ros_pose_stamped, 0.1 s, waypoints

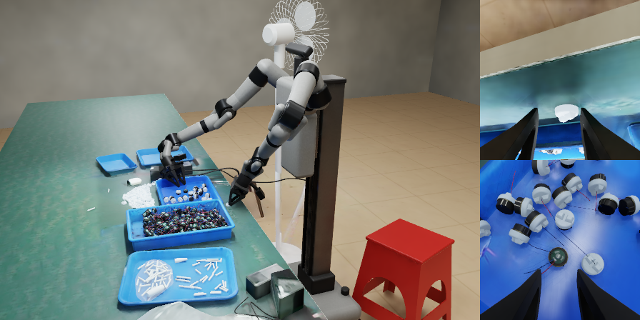R 471 -163 37, -33 60 -73, 88 47 -1, 31. L 310 48 17, 46 -17 -87, 38 93 2, 37. Camera 890 1690 836, -33 -88 -34, -94 35 0
right_pose: {position: {x: 0.4709, y: -0.1630, z: 0.0367}, orientation: {x: -0.479, y: -0.796, z: -0.188, w: 0.319}}
right_gripper: {position: 0.0310}
left_pose: {position: {x: 0.3097, y: 0.0475, z: 0.0171}, orientation: {x: 0.188, y: 0.949, z: -0.040, w: 0.250}}
left_gripper: {position: 0.0368}

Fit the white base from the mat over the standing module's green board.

right_pose: {position: {x: 0.4718, y: -0.1630, z: 0.0370}, orientation: {x: -0.473, y: -0.799, z: -0.190, w: 0.319}}
right_gripper: {position: 0.0320}
left_pose: {position: {x: 0.3125, y: 0.0513, z: 0.0174}, orientation: {x: 0.222, y: 0.957, z: -0.041, w: 0.184}}
left_gripper: {position: 0.0373}
